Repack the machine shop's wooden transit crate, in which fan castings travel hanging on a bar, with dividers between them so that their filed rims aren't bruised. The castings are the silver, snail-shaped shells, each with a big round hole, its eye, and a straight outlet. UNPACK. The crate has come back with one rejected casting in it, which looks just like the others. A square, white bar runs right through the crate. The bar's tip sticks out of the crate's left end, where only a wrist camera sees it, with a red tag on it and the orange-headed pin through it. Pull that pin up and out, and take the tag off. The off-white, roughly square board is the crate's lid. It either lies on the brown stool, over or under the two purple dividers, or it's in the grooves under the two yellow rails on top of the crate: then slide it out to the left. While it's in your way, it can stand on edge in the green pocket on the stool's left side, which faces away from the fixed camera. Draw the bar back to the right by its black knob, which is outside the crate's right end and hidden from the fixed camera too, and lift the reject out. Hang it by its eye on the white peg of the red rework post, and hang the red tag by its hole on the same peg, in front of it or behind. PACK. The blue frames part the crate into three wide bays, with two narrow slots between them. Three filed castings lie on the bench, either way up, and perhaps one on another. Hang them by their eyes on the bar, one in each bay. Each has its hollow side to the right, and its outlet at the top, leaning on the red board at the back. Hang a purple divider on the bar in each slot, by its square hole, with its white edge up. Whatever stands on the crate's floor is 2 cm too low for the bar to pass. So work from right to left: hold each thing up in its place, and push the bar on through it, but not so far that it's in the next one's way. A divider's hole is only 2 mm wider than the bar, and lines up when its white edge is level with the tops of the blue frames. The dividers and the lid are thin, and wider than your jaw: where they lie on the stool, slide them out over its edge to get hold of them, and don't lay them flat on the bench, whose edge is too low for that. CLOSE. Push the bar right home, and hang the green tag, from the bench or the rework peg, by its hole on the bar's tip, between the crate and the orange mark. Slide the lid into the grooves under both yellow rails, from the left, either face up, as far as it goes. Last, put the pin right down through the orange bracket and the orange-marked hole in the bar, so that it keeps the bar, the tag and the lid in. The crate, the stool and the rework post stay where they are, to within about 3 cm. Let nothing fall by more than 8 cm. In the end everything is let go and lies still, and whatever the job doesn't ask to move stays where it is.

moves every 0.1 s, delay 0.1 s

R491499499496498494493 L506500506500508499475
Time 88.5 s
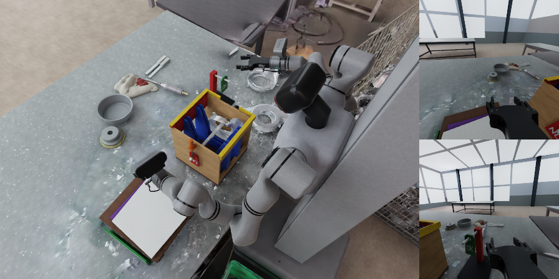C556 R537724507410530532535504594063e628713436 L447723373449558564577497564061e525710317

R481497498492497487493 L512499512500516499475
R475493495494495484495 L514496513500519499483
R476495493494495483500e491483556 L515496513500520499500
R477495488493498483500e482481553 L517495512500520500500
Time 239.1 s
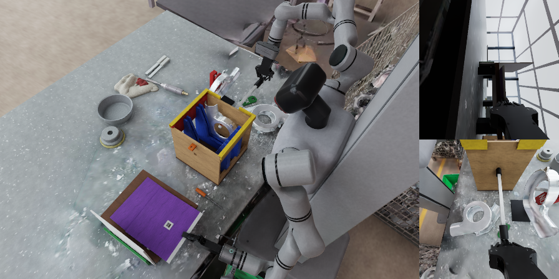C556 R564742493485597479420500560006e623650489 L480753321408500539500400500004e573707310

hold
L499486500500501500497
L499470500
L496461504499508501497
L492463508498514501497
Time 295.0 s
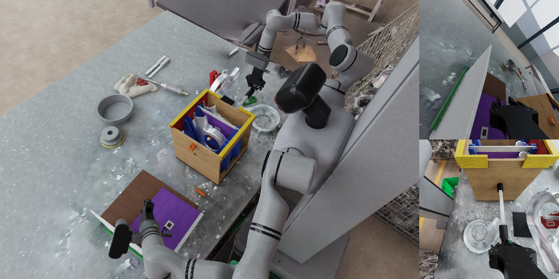C556 R552742477485597479419500559005e617661490 L452731336469561573526432569031e529671274

L527501478516489497500e543526499
L519502484510493498500
L519504485509493499500
L523502482511492500500
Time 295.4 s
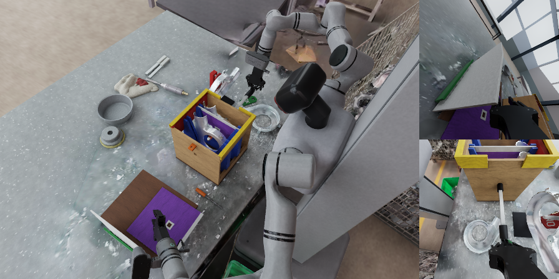C556 R552742477485597479419500559005e617661490 L460731329462549578518421558031e542678273

L523506480510492498500
L522505482510491499500
L524505481511490500500
L523507482510491499500
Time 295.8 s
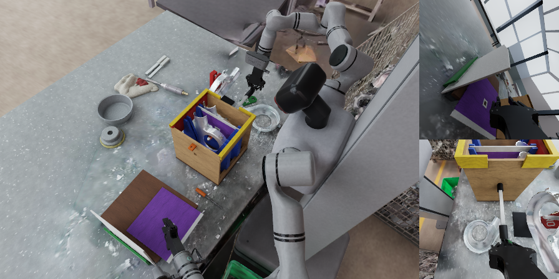C556 R552742477485597479419500559005e617661490 L471734321453538579510413548031e553683276

L522507483510490499500
L524508482511488500500
L520509486508490499500
L517509490509489500500
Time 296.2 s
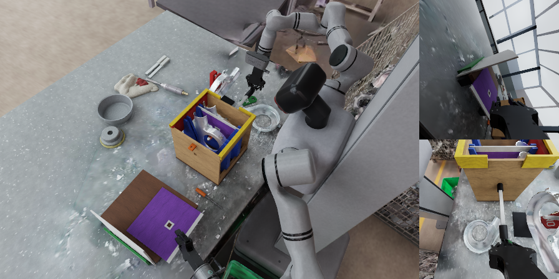C556 R552742477485597479419500559005e617661490 L480738315443529577503407538031e562688280

L518511488511486501500
L520517490512484500500
L514515494511484501500
L509515500511483501500
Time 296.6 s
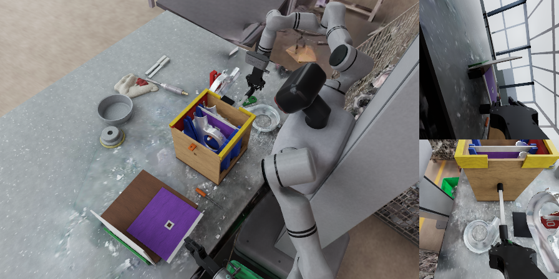C556 R552742477485597479419500559005e617661490 L487743311428518567498403524031e569694288

L506516502510482502500
L502516505509483502500
L500514506508486501500
L499511505506489501500
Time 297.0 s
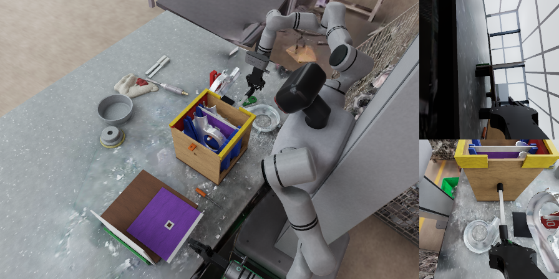C556 R552742477485597479419500559005e617661490 L488749313415509552496401511031e574701298

L498509504505491501500
L497507504504492502500
L497506504503494502500
L497505504503495501500
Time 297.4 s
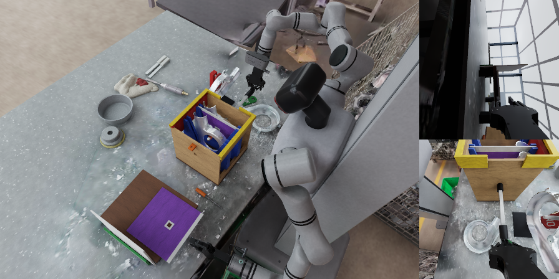C556 R552742477485597479419500559005e617661490 L488752315410504543497400505031e574704305

L497504504503494501500
L498505503503494501500
L498504502502496501500
L498501501
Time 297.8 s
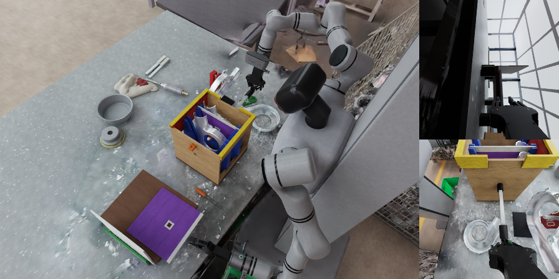C556 R552742477485597479419500559005e617661490 L488754316407502537498400501031e574706308

hold
hold
hold
L493500503
L488500506501500501500
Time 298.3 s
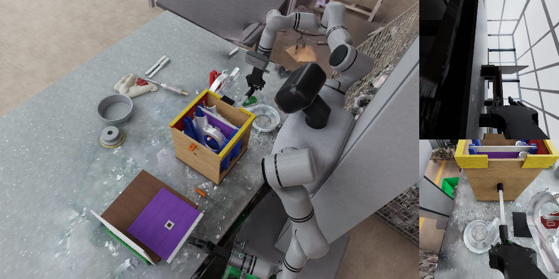C556 R552742477485597479419500559005e617661490 L486754316407502536499400501031e573707309

L488500507
L493501503
L494500503
L494500503
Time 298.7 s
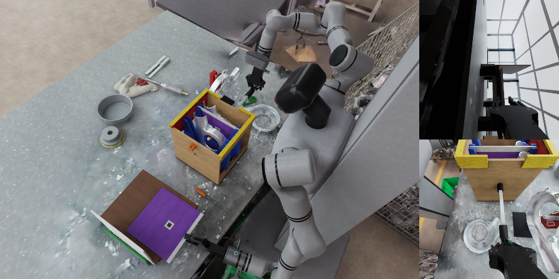C556 R552742477485597479419500559005e617661490 L483754318407500537500400500031e572708309

L494500504e498499495
L495502504e498499494
L494501501
L494500502
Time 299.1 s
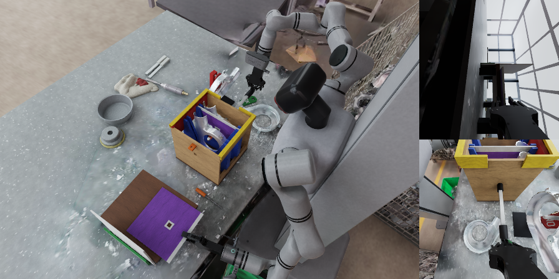C556 R552742477485597479419500559005e617661490 L481754320407500536499400500031e572707309

L496500503
hold
hold
hold
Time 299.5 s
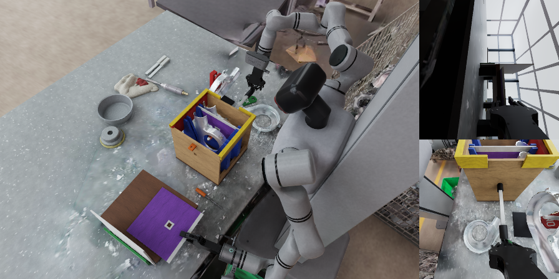C556 R552742477485597479419500559005e617661490 L480754320407500536500400500031e572707309

hold
L500501500500500500469
L500501500500500500469
L500499500500501501481
hold
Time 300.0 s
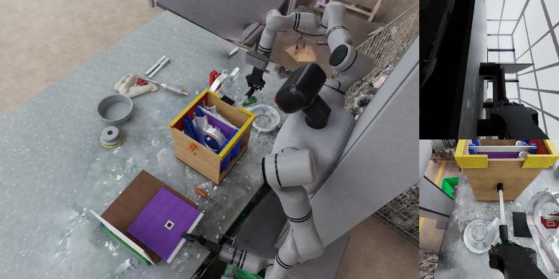C556 R552742477485597479419500559005e617661490 L480754321407500537500400500004e572708309

hold
hold
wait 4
L500485500
L499469501
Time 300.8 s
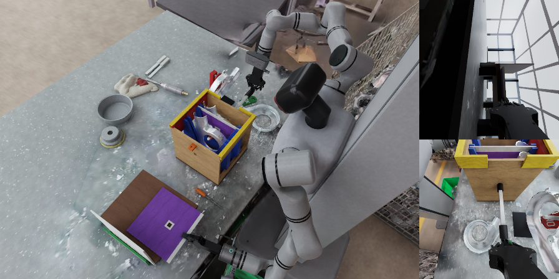C556 R552742477485597479419500559005e617661490 L479752321407500538500400500004e573706307

L497461503499507501497
L493461506498514501497e507480469
L488459510496518503497
L487460512496519504497
